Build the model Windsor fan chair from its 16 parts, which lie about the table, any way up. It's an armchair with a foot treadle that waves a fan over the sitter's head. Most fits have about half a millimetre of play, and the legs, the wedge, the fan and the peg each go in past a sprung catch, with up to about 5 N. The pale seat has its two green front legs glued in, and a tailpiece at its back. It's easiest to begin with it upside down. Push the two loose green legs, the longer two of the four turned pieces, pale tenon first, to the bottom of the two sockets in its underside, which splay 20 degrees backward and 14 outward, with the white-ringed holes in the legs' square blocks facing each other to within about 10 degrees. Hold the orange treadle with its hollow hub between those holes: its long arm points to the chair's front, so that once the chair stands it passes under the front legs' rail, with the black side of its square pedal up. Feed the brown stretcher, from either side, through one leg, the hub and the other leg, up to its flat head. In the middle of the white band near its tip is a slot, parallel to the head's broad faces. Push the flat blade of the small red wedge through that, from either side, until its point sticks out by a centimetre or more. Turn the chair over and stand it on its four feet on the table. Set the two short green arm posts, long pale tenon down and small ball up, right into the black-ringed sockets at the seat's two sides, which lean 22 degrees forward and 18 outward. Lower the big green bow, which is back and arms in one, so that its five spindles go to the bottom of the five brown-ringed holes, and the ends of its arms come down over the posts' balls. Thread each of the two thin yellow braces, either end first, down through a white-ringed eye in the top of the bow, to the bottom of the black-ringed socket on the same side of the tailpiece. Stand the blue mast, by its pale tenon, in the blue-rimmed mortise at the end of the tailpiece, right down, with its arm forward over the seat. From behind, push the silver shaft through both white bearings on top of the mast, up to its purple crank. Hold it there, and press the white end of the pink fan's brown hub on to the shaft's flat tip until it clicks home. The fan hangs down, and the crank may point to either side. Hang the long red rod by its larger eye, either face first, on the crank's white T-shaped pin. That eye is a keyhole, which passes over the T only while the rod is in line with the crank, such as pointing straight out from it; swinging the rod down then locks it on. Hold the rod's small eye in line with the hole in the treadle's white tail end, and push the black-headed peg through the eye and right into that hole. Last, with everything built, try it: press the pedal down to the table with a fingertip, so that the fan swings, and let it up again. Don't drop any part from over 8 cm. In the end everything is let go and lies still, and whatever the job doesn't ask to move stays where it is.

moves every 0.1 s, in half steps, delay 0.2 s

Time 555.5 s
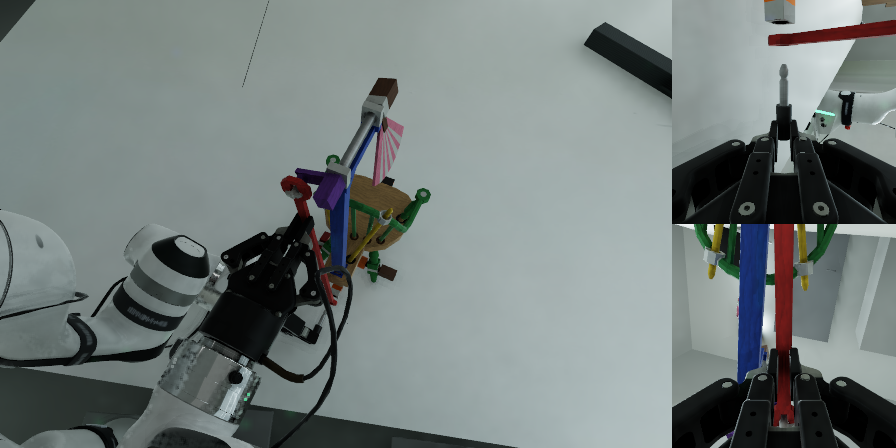C563 R497602305544505590411511543011e571549214 L494680282580546463542411480014e412548253

hold
R502500502502504500490
R503502504504506499490 L502500502
R502502502504506499490 L503500506
R500504502 L506500509
R498504502 L508502515500498498490
R496502503 L511502519
R496500503 L512502522
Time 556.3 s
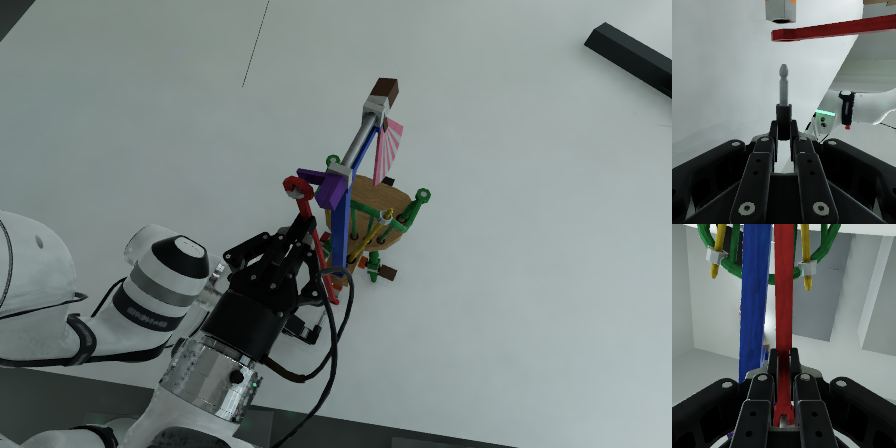C563 R497602305545504589411512544011e571549214 L494680282580547463542411480014e412548253

R496500503 L514502524
R494500503 L514502524
R494500501 L512504522
R496500501 L511506520
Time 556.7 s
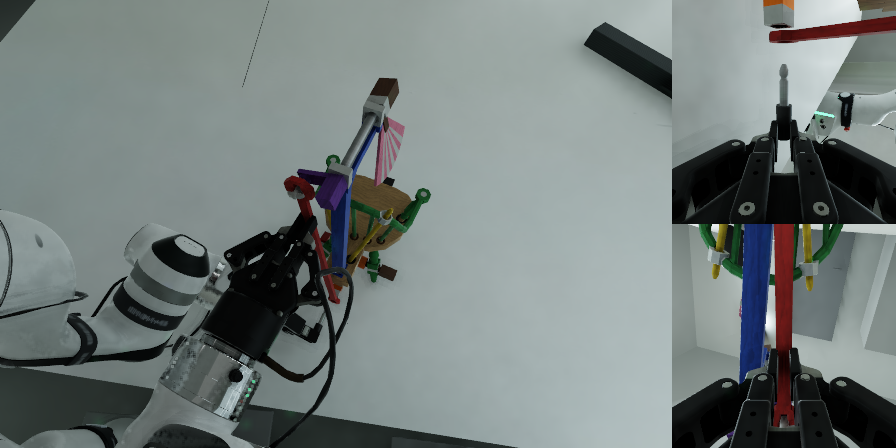C563 R498602305546504589412512545011e570550215 L495680283581546464542411480014e412548253

L509508519
L509508517
L508508515
L508508515
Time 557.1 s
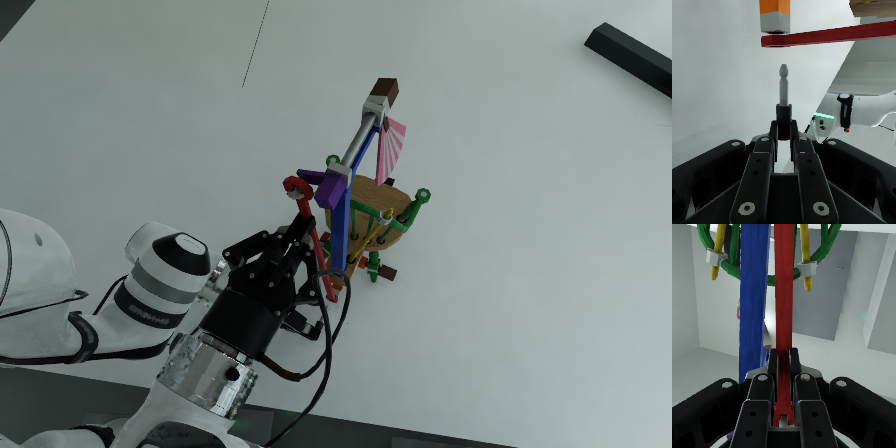C563 R497603305547504588412511546011e569550215 L495679284581546464542411479014e412548253

L506510515
L504510512
L501510508
L498506502
L498502500
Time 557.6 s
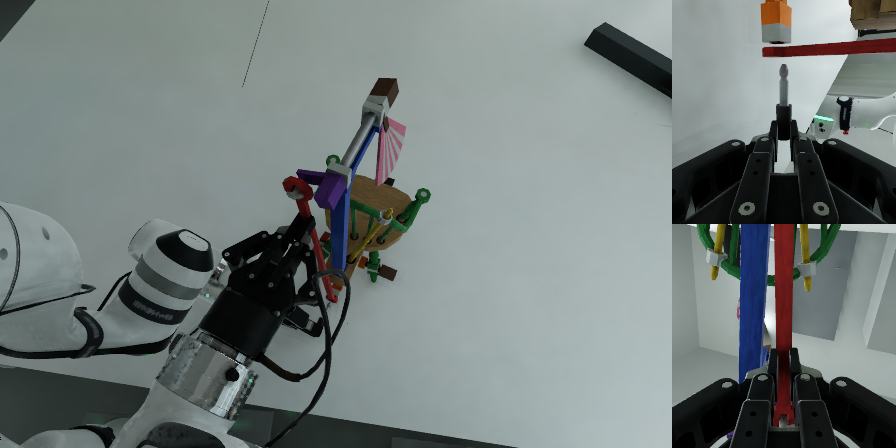C563 R497603305547504588412511546011e569550215 L496679285581546464542411480014e412549254

L497498496
L497494496
L497494494
L497494494
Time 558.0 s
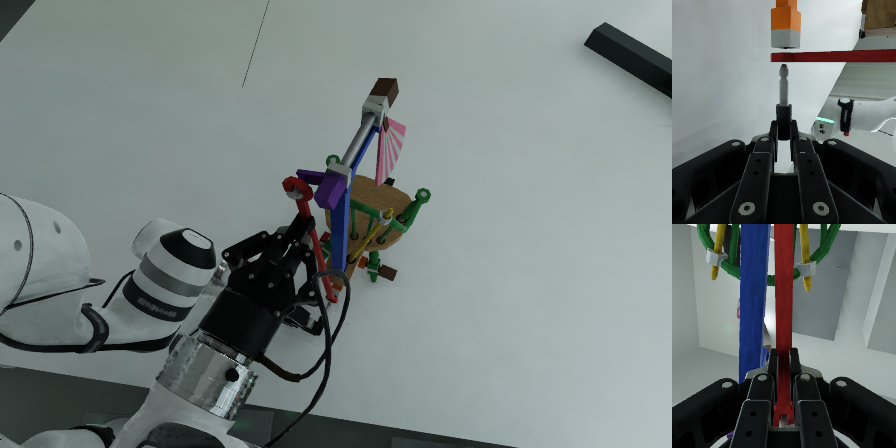C563 R497603305547504588412511546011e569550215 L496681286581546464542411482014e413549257

L497494494
L497494494
L497494494
L497494496
L497496496
L497496496
L497496496
L497498496
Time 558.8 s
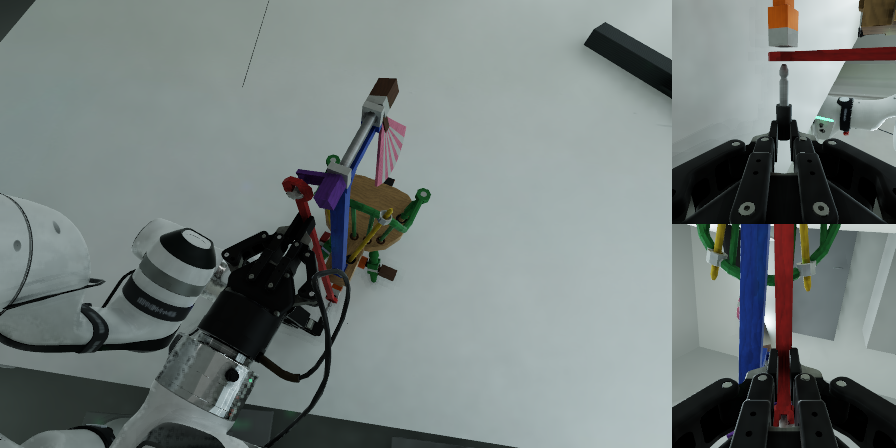C563 R497603305547504588412511546011e569550215 L497680286581546464541411481014e413549256

L495500497
L495500497
L497502496
L497500496
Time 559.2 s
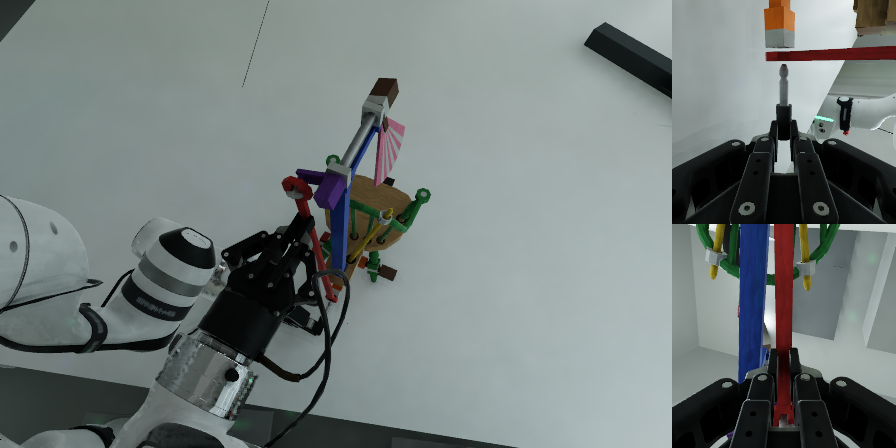C563 R497602305547503588412511546011e569550215 L496680286581546464541411480014e413549256

hold
hold
hold
hold
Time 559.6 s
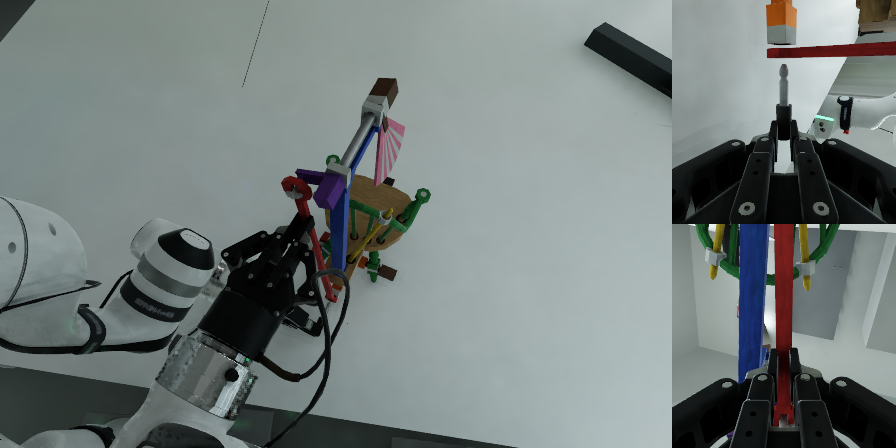C563 R497602305547503588412511546011e569550215 L496680285581546463541411480014e413549256

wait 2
L502502502
L503502504
L505502507
L506502511
L508502515
L511502519
L513502520
L514504524
L516504524
L516506526
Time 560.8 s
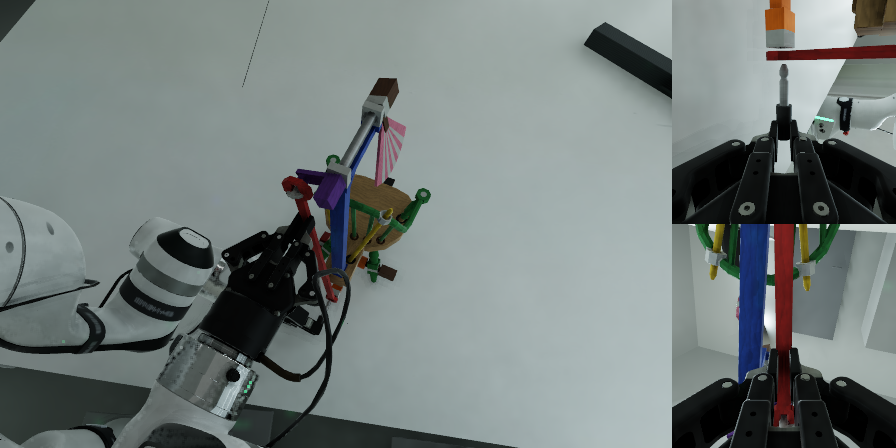C563 R497602305546503589412511546011e569550215 L496680286581546464541411480014e413549256

L516508526
L519508529
L519510531
L521510533
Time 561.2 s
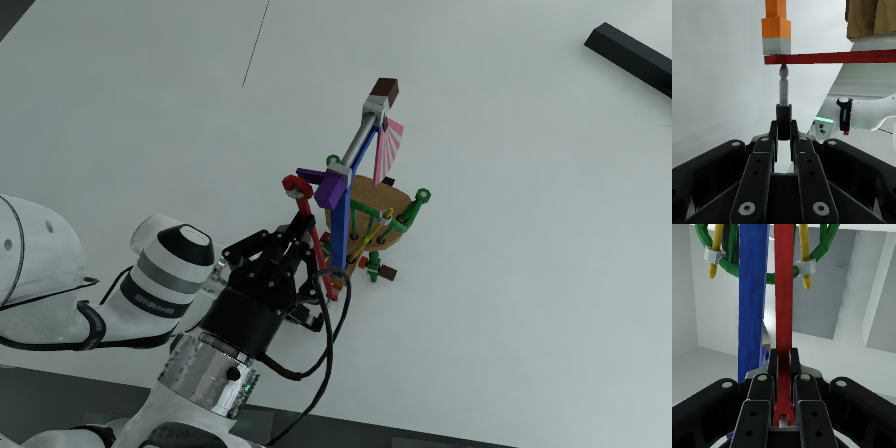C563 R497602306546503589412511546011e569550215 L496679287581546464541411479014e413549256

L524510537494498501490
L525510541494498501490
L527510544
R500504498 L527508544
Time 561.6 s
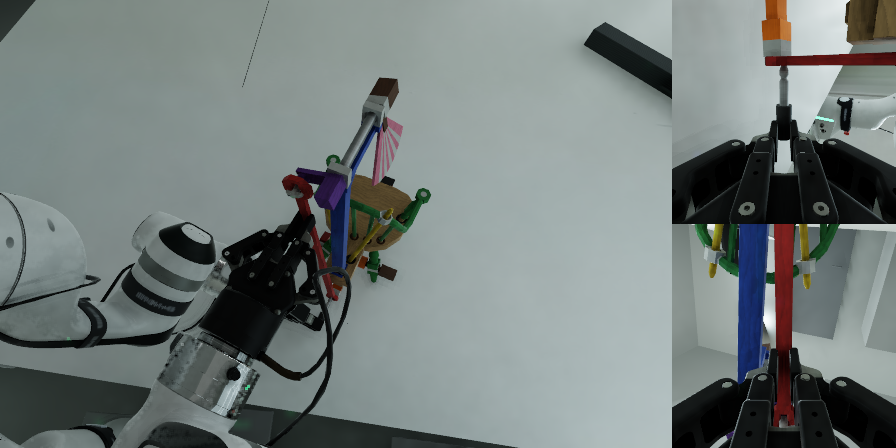C563 R497602306546503589412511546011e569550215 L497679288581546463541411479014e413549256

R500504498 L527508544
R500504498 L525506545
R500504498 L525504543
R500504498 L522504537
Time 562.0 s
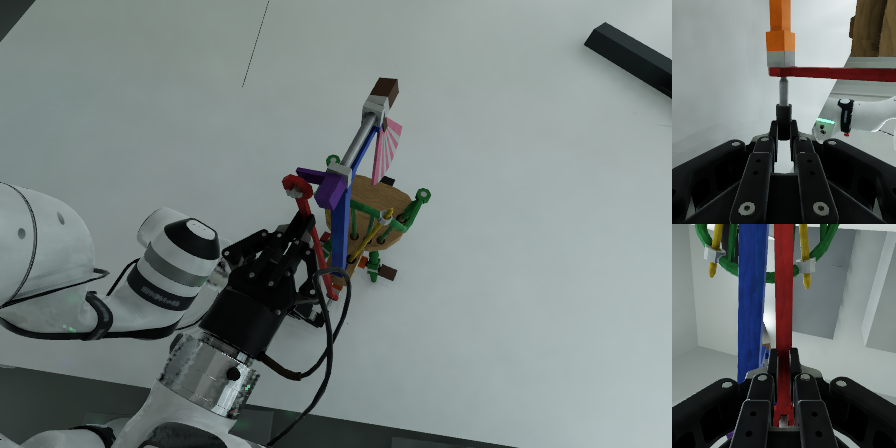C563 R497602306546503589412511546011e569550215 L498680290580546463541411479014e414550258

L519506531
L519506531
L519506531
L500500500500500500490
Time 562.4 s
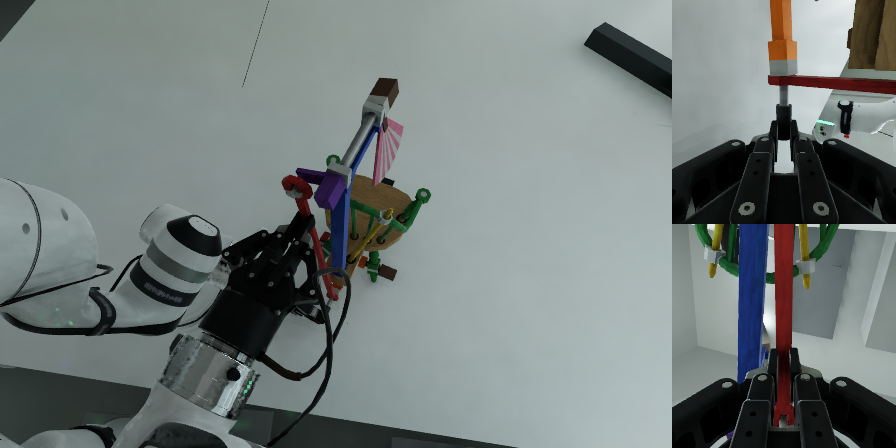C563 R497602306546503589412511546011e569550215 L498680291580546463541411479014e414550259

L500500500
L494500489
L494500489
L494500489
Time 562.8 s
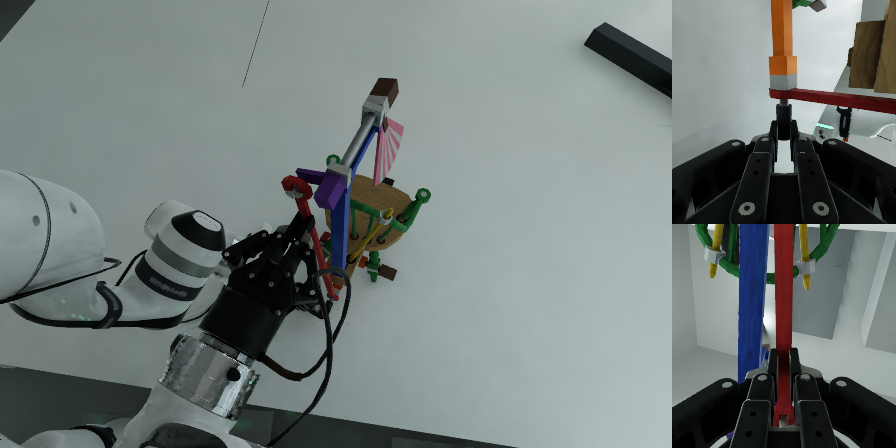C563 R497602306546503589412511545011e569550215 L500680294581546463542411480014e415551261

L494498489498500500490
L494498491
L497496494496500503490
L498496498494500503490
L500496502494500503490
L501496506
L503496508
L503498508
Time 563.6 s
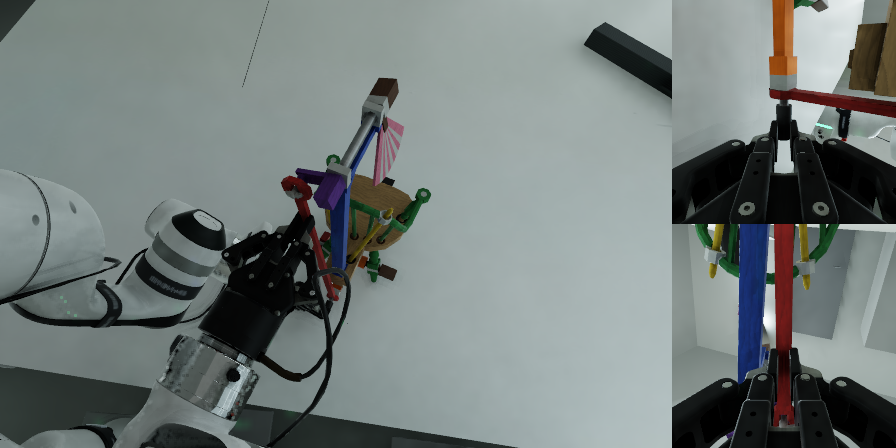C563 R497602305546503589412511545011e569550215 L500680294580546462543411482014e415551261

L503498508
L503498508
L501498506
L501498504
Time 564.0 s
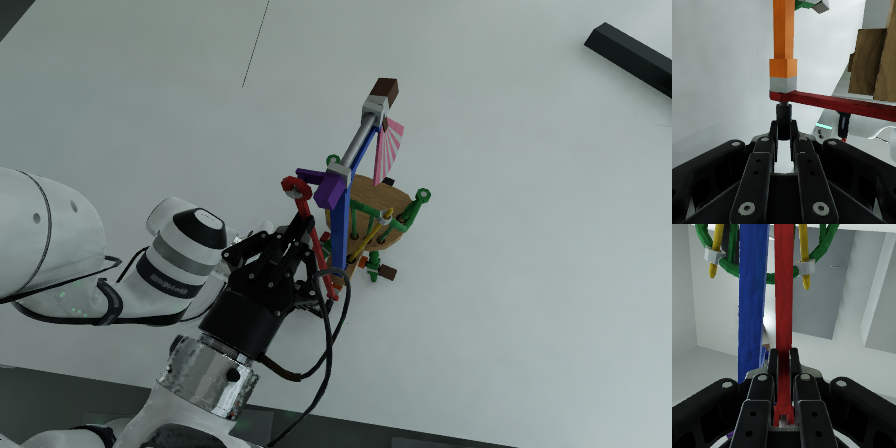C563 R497602305546503589412511545011e569550215 L500680294580547462543412482014e415551261

L501496504
L501496504
L501496504
L501496504
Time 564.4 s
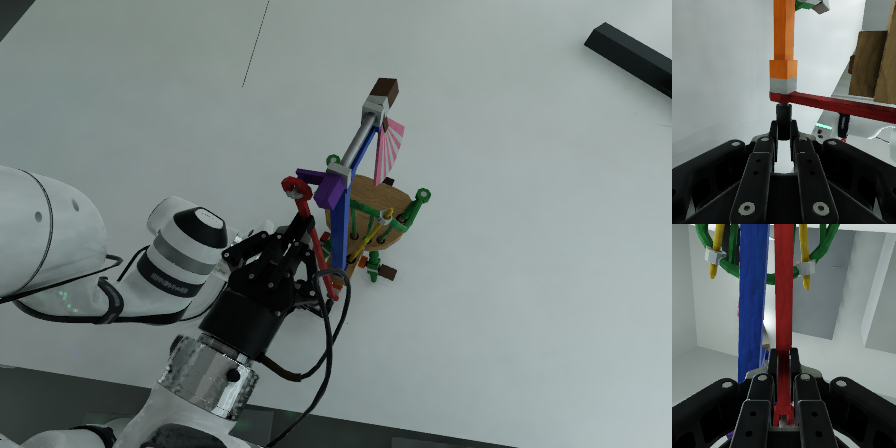C563 R497602305546503589412511545011e569550215 L500680294580546462543411483014e415551261

L498498498
L495498493
L494500489500500500490
L494500489
L494500489
R500502500500500500516 L494500489500500500514
R500502500500500500516 L494500489500500500512
R500502500500500500516 L494500489500500500512
R498496502502498500507 L494502489
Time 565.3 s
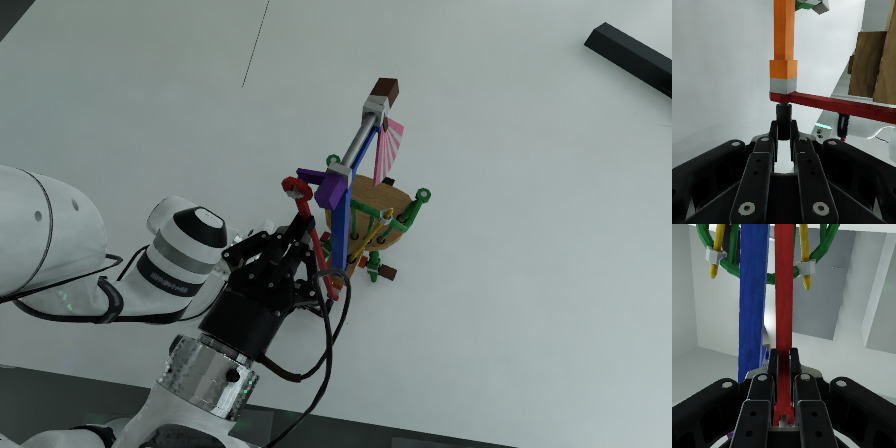C563 R497602305546504588412511546015e569550215 L500680294580546461543411483018e415551261

R497492505 L494502489
R499490504 L494502487
R499490504 L494502489
R499490504 L496500490
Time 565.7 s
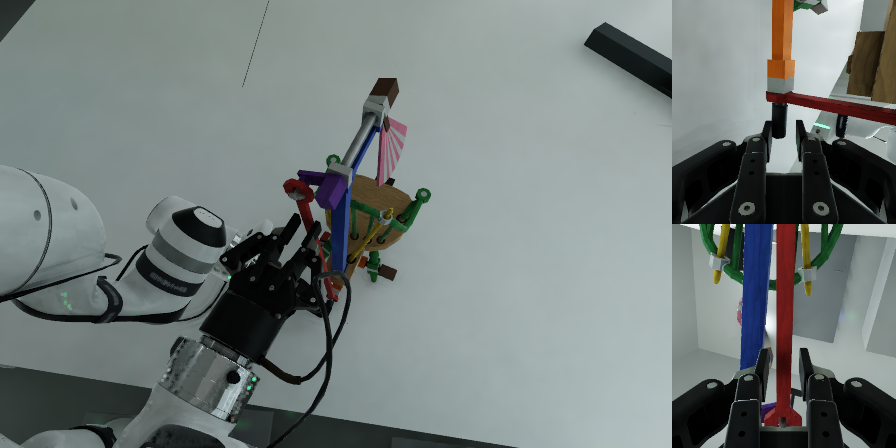C563 R497604305547505588412512546027e569550215 L500679294580546461543411484025e415551261

R499490504 L499500494
R499490504
R497490505
R498492502
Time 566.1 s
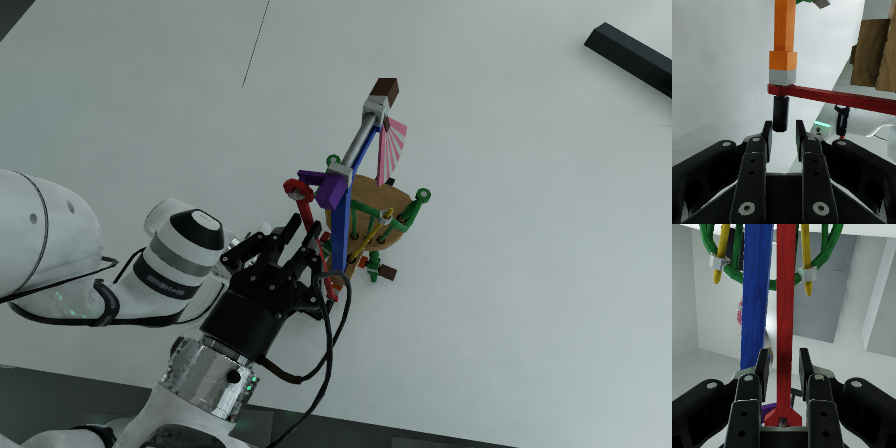C563 R497604305547505588412512546027e569550215 L499680293580546461543411484025e415551261

R498494502 L504504499
R500496500 L502504502
L502504502
L502504502
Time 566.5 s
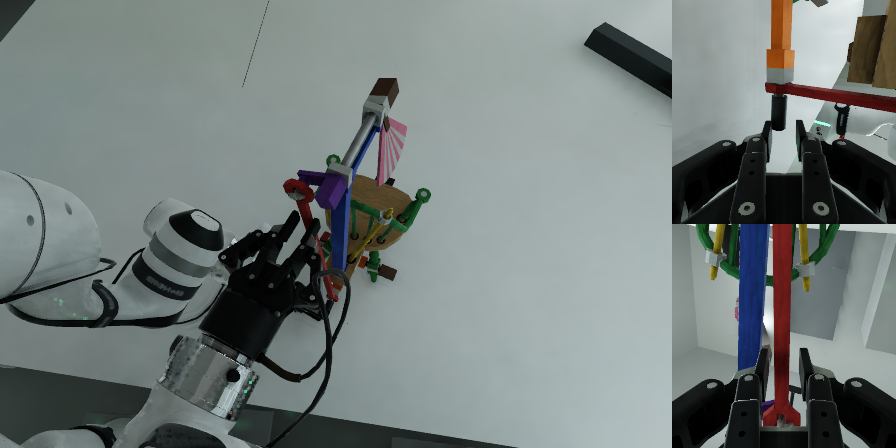C563 R497603305546504589412511546027e569550215 L499679293580546461543411483025e414551260

L502502502
hold
hold
hold
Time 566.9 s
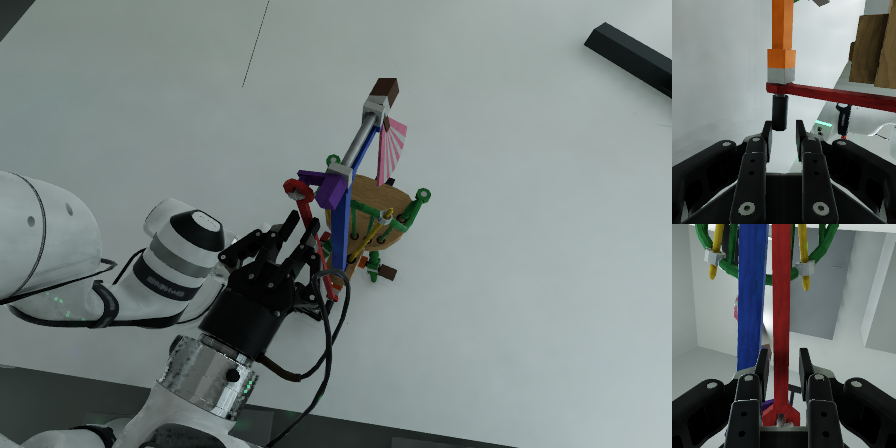C563 R497603305546503589412511546027e569550215 L499679293580546461543411483025e414551260

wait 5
R499502496 L496500499
R496502490 L491498497
R488502478 L479492495
R482500464 L466488491
R482500448498504500500 L451476500
R485502433498508502500 L438464508
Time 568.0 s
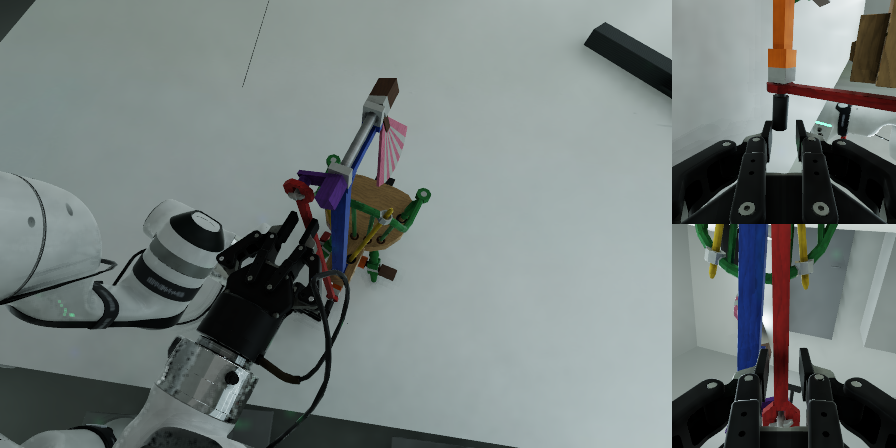C563 R497602305546503589411511545027e569550215 L499680293580546462543411483025e414551260

R513506427494520511500 L439450538500504500500
R539514425491530518500 L443440564500506500500
R566516433486540527500 L459434600498508500494
R584514440485546533500 L474432630496508501494
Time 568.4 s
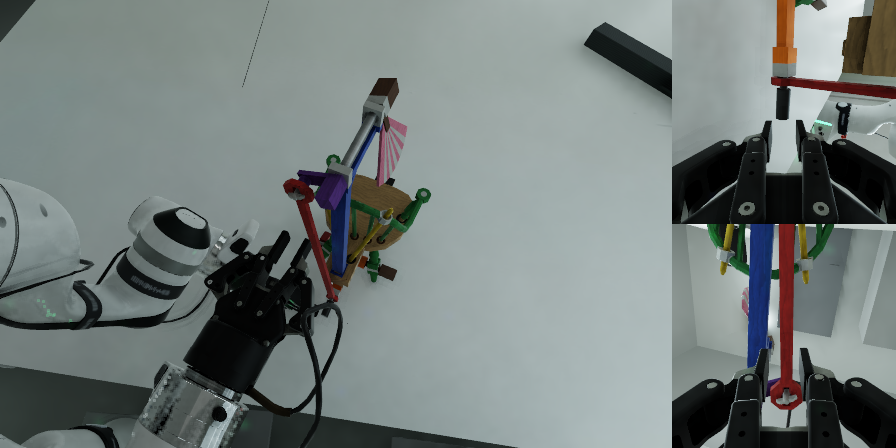C563 R495602297546504589412509546027e569550213 L493677295580547463543412482025e412549258

R593514447486550537505 L485436650494510501492
R597512450488552538506 L489446660492510503500
R598512456488552538507 L489462664493512505495
R597514460490552538500 L488476666491512506500
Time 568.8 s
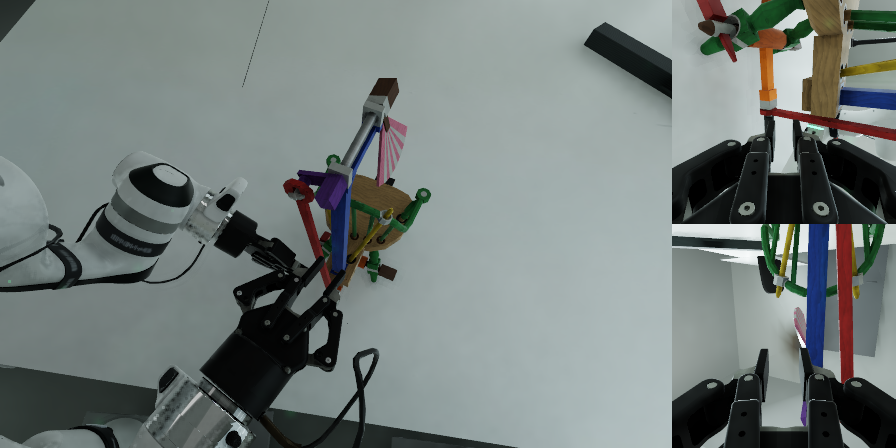C563 R506604288561516578422498562029e571549212 L490665312581546463541411478018e409549259

R595514463490552538500 L488484666491514506494
R594514465492552538500 L484488669491516507500
R592514465494552537500 L486496670493516509493
R592514465496552537500 L487500672496518513500
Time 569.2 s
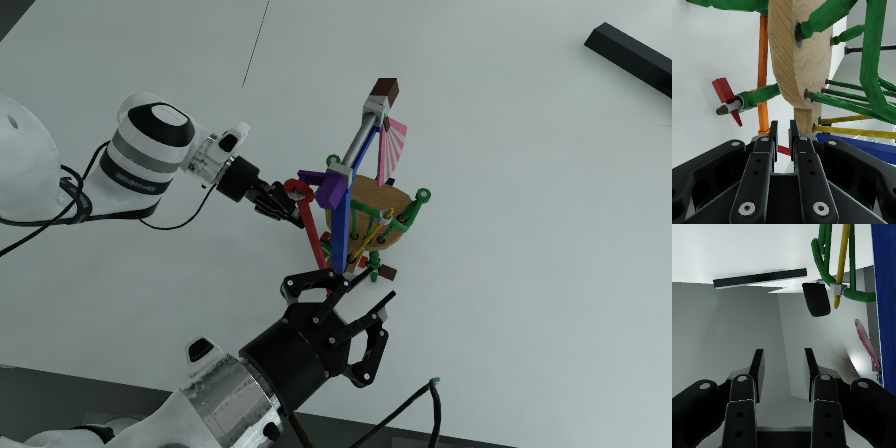C563 R520606284573531561439486578033e576547210 L491657335580546461540411477012e411554270

R590516468496552537500 L503514659499520516492
R592516467498552537500 L519526647499520520495
R588516470498550537500 L554540609502520524494
R587518472500550538500 L583548574504518526500
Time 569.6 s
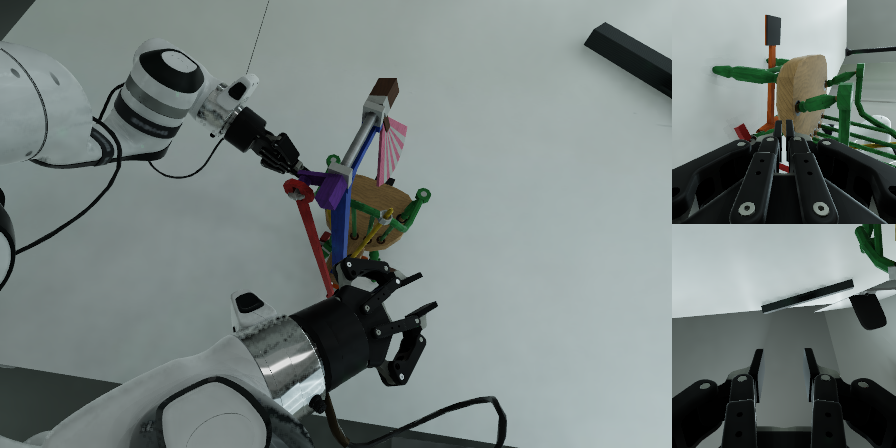C563 R531607282578543545460478589033e582545209 L491653355578547459539412473006e413563283

R581520477502548538505 L612542531504516528500
R580522479502548540505 L630532502506512527500
R576522482504548540505 L628524490506506527500
R574520482504548540500 L619518485508504525500
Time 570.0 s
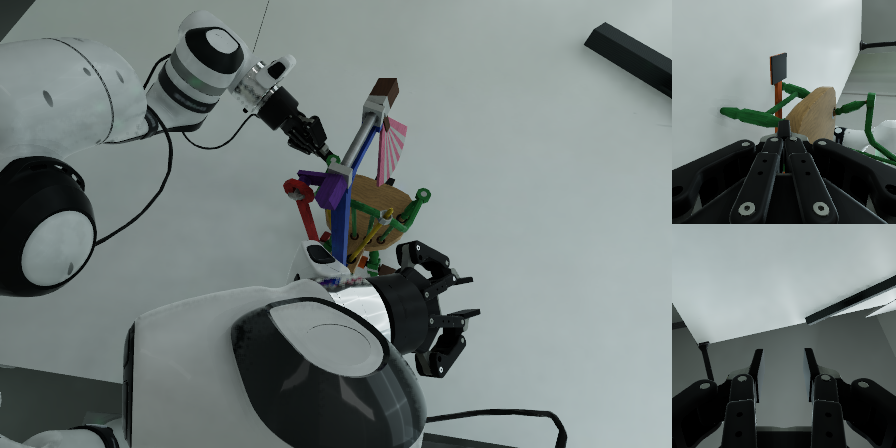C563 R544608280579555527488471595034e589544206 L504655367571553455542416467001e420575293

R572520484506550540500 L589526488505502521500
R569520487506550540500 L564538494503500518500
R567520489508550537500 L533550503501498516500
R564518492508550537500 L513558508500498514500
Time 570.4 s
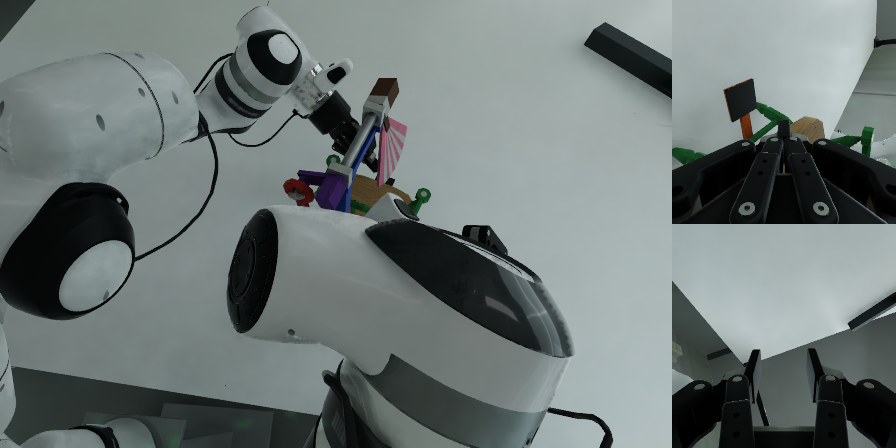C563 R558610281572569511519466592039e598543201 L528655361566561455547421462001e430578292

R560518495508550537500 L496552515500498512500
R558518497510550539500 L490542516500498512500
R557516501510550539500 L484532517500500512500
R555516503512550539500 L484526517500500512500
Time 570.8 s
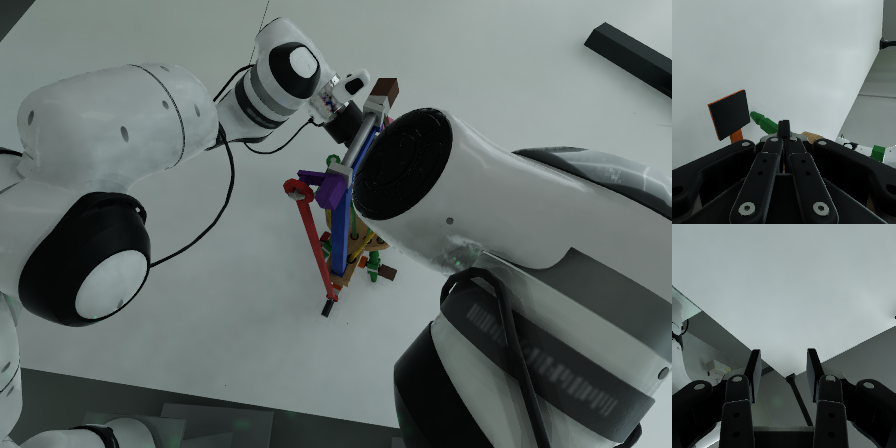C563 R570611283562579499546465581039e605543196 L534659359565562456549422462001e434580291

R554514506512550537500 L484524517500500510500
R552514508514550536500 L484524517500500510500
R548512511514550536500 L484524517500500510500
R547512513514550536500 L484524517500500510500
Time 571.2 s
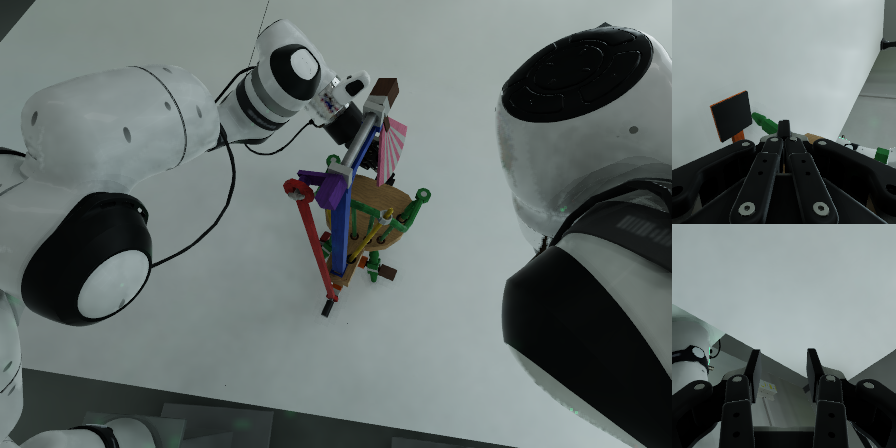C563 R580613286549587493567467567039e609544191 L534660359565562456549422462001e434580292

R547510517514550536500 L486520516500500510500
R546510521514552536500 L490514514499500506500
R544508523516552536500 L493506507
R545508527516552536500 L496500501
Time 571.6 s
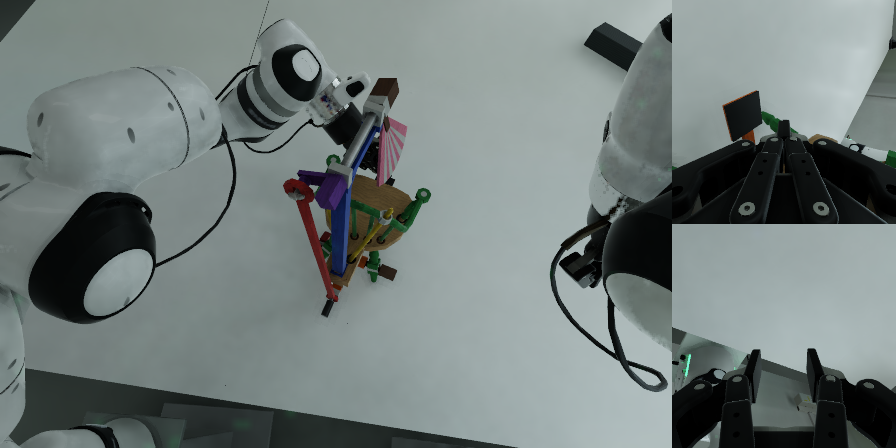C563 R591614290533594490587474542039e613545186 L533662361562565456552424461001e434581292

R541506530516550534500 L497496494
R542504532517550534500 L499494492
R536504537517548532500 L499494494
R535502539515546532500 L499496496
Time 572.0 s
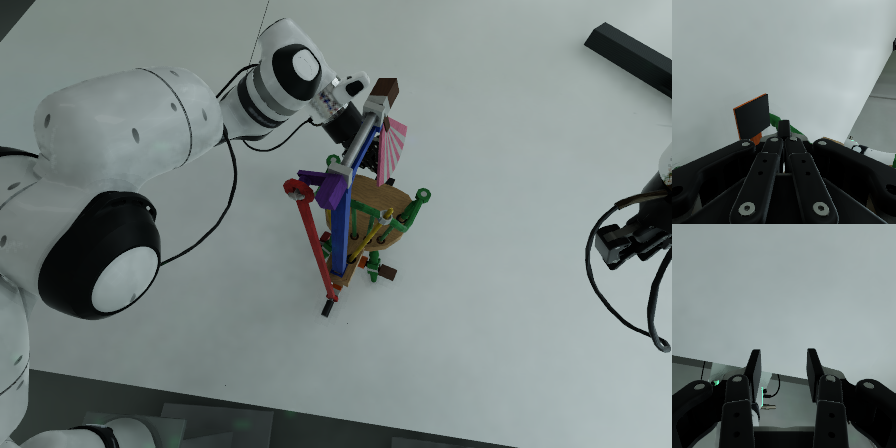C563 R602616296518598493597484517039e614546184 L532663362562565456553424461001e434583293

R521500533513538528500 L497498496
R512500526510530523500 L498498498
R497498517505520517500
R485498510502512514500
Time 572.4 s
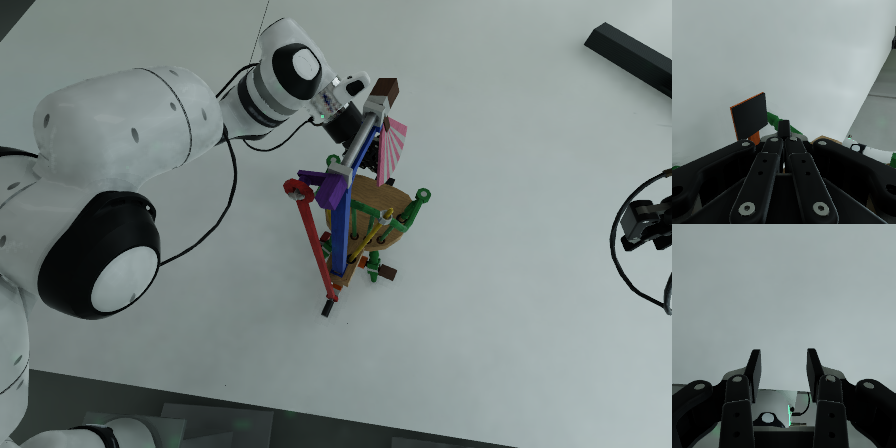C563 R610617302506600499600494496039e615547183 L532663362562565456552424462001e434583293

R479496507500506510500
R479496505500504510500
R481496505500504510500
R481496505500504510500
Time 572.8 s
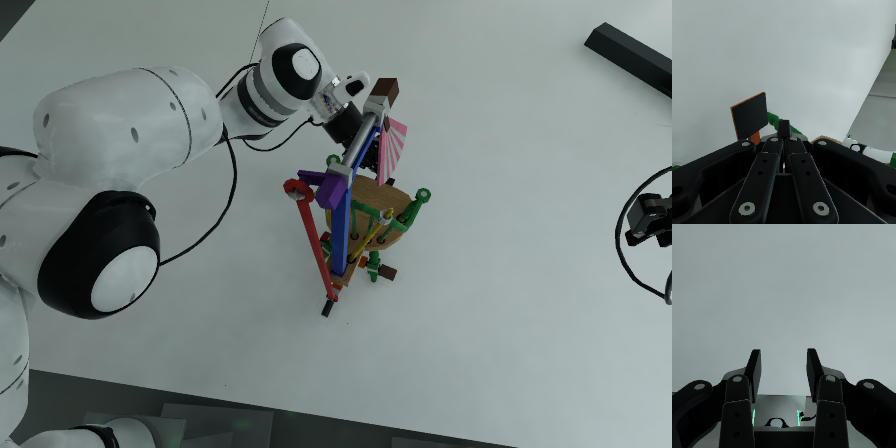C563 R611617303504600501600496491039e615547182 L532663362562565456552424462001e434583294

R485496504499504508500
R491496506
R497496505
R499496506
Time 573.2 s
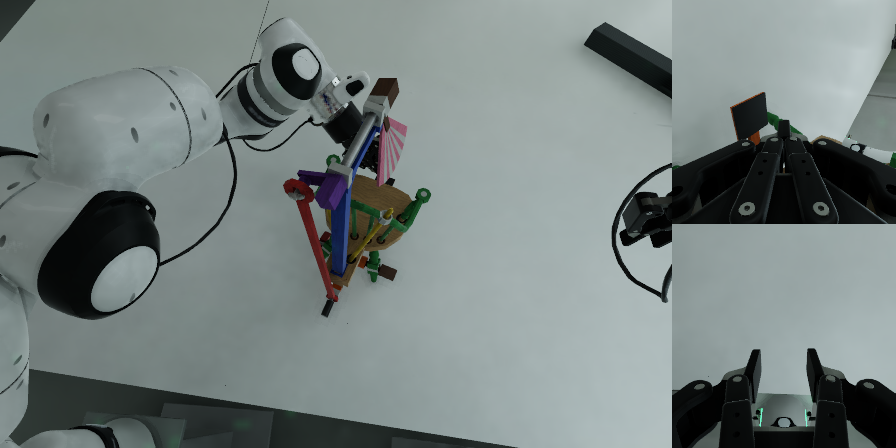C563 R609617303500600501599500489039e615547182 L532663362562565456552424462001e434583294

R501496506
R501496504
R499498504
hold
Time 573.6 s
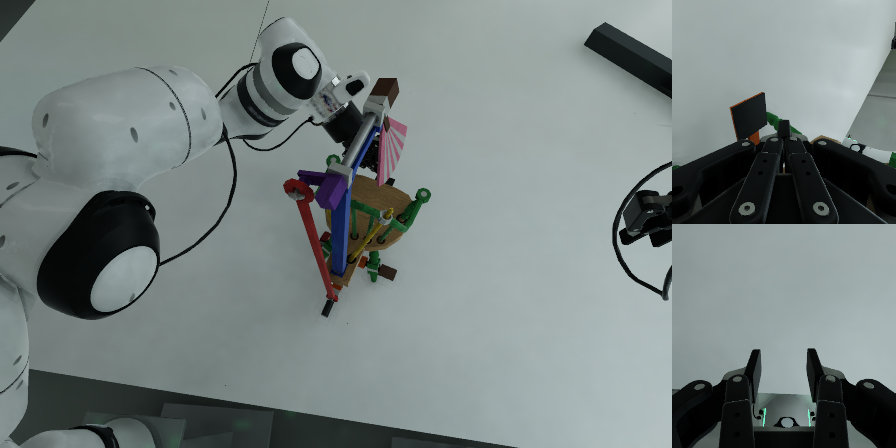C563 R609616303499600501599501488039e615547182 L532663362562565456552424462001e434583293

hold
hold
hold
hold
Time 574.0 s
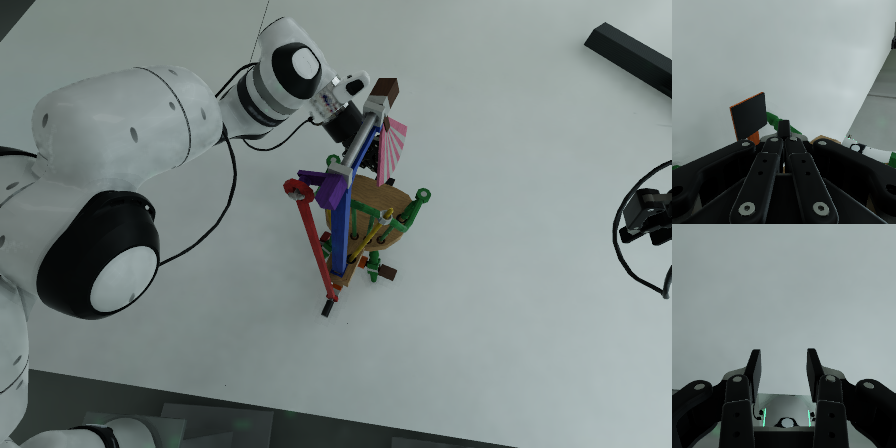C563 R609616304499600501599501489039e615547183 L532663362562565456552424461001e434583293

hold
hold
R501498496
R501498496
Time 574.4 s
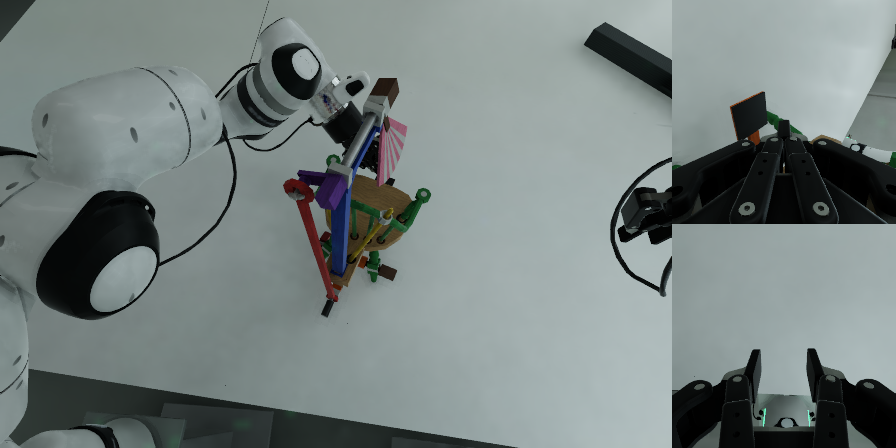C563 R609616304499600501599501489039e615546183 L532663362562565456552424462001e434583293

R501498496
hold
hold
hold
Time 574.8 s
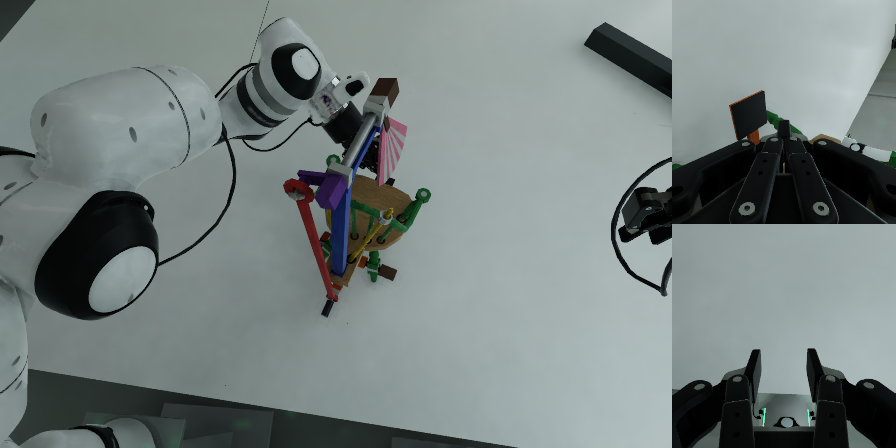C563 R609616304499600500599501488039e615546184 L532663361562565455552424462001e434582293

L500506502
L501510504
L504520510
L506530515
L509540521
L512550524
L515556528
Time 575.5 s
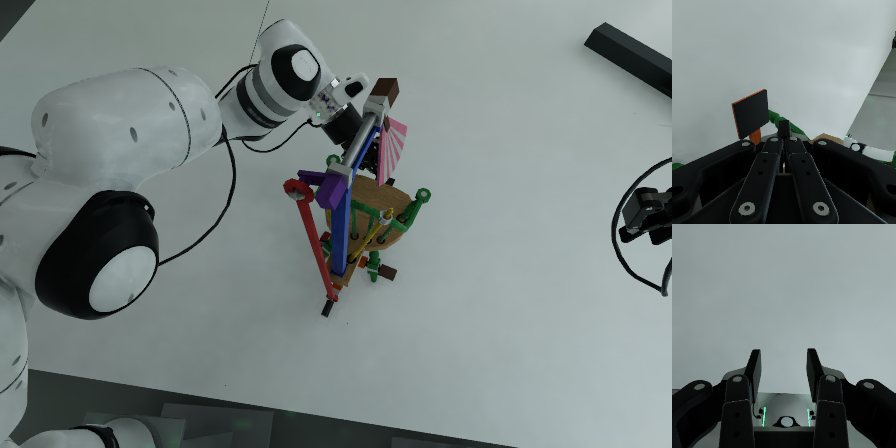C563 R609616304499600500599501488039e615546184 L532664361561565455553424462001e434583294

L517556530
L519556531
L519556529
L519554527
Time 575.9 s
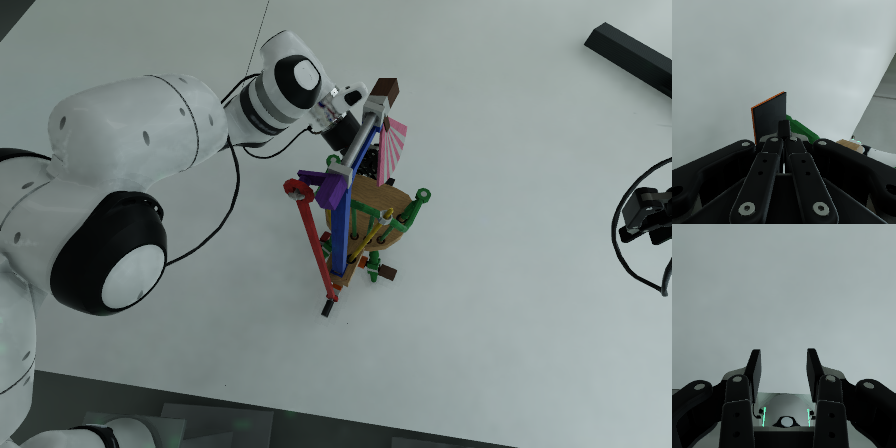C563 R609616304499600500599501488039e615546184 L531669362561565455554424464001e435585295

L518556525
L518554523
L518554523
L518540522
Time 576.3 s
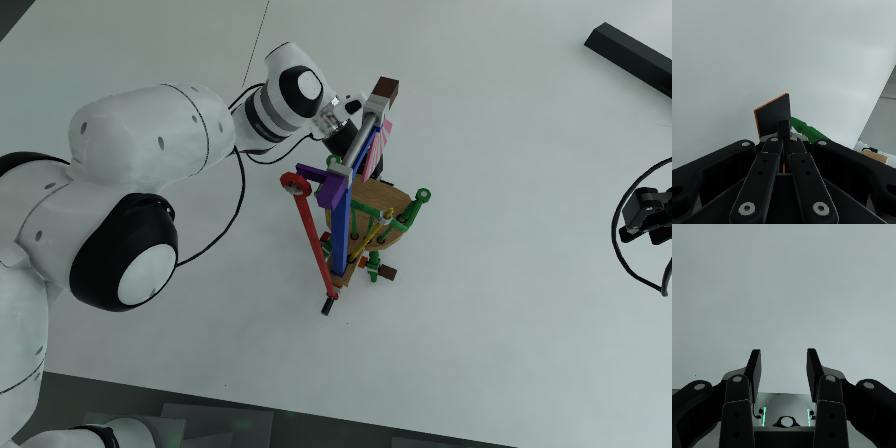C563 R609616304499600500599501488039e615546184 L532677363561565455554424463001e436589297

L516538522503500495500
L516534522503500495500
L516528522503500495500
L518528522503500493500
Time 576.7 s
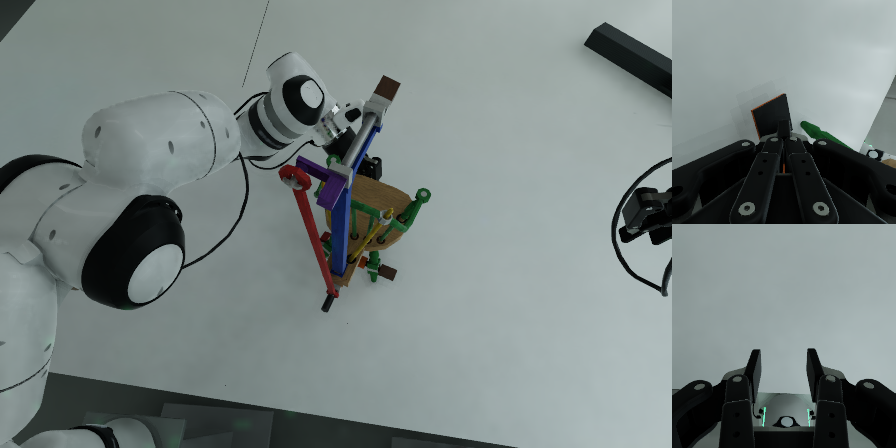C563 R609616304499600500599501488039e615546184 L532682363560566455554424463001e436592298

L518528522505500493500
L518526522505500493500
L517528520505500493500
L517530518503500493500
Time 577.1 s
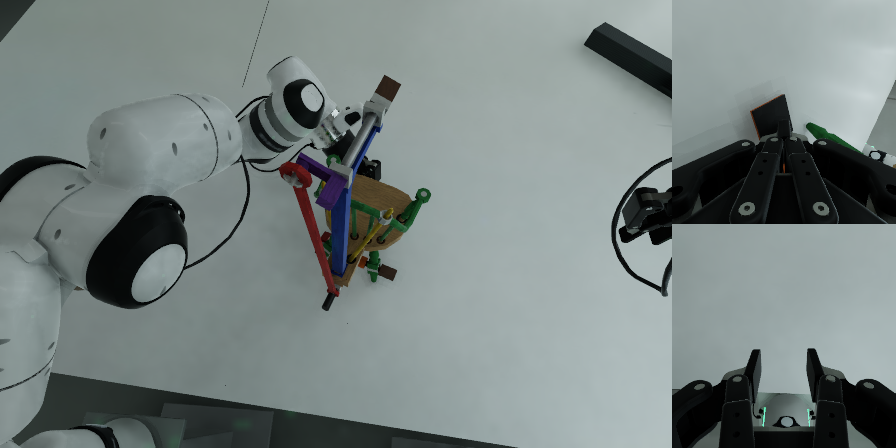C563 R609616304499600500599501488039e615546184 L531684363560566455555425464001e437593298

L517528518503500493500
L515526518503500493500
L517522520503500493500
L517522520503500495500
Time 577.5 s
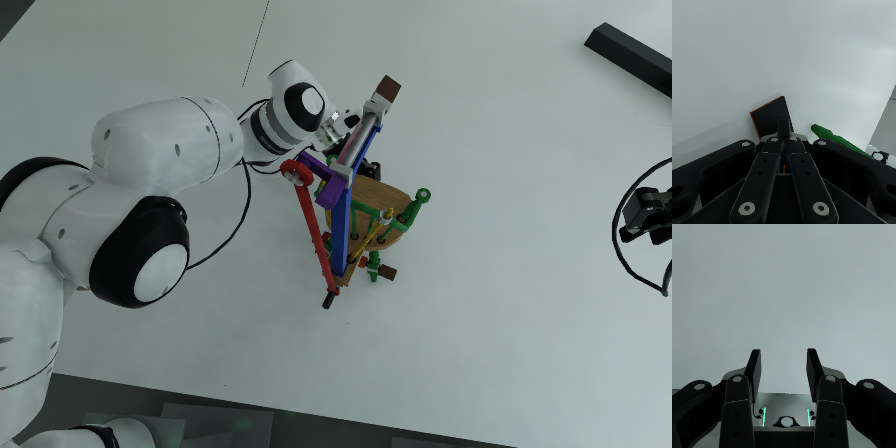C563 R609616304499600500599501488039e615546183 L531686363560566455555425464000e437594299

L517522520503500495500
L517522520503500495500
L517522520503500495500
L515522518503500495500
L512522514
